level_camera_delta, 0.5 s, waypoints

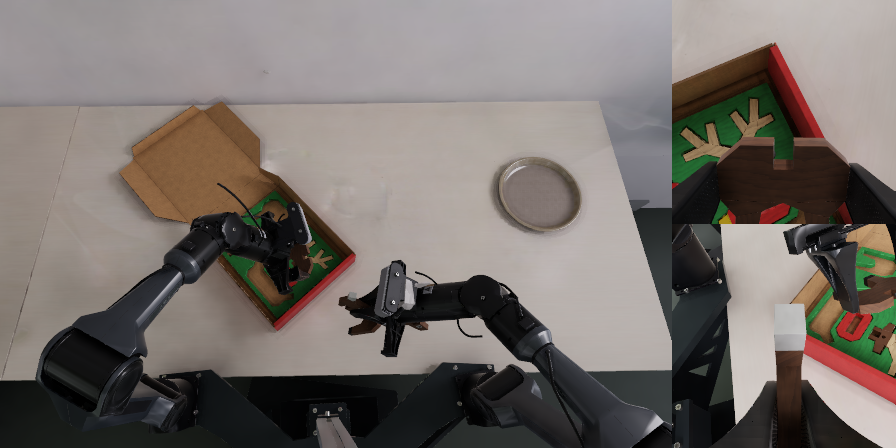R 42 750 138, -80 60 4, 17 18 97, 10. L -76 815 250, 49 87 6, 27 -8 -96, 70. Camera 956, 0 93 37, 100 0 0

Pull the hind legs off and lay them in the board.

R494509514473523502490 L469526572495477522460
